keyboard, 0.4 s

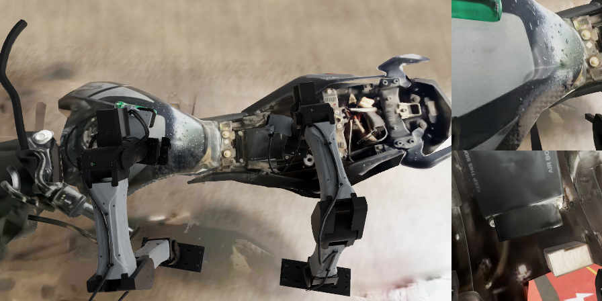R 138 932 356, -9 98 18, 20 -16 97, 98. L -262 769 280, 7 89 46, 99 0 -16, 98. Camera 1821, -8 95 32, 100 8 0

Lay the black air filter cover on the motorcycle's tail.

R> a9 f21 w12 k1 q6 l1
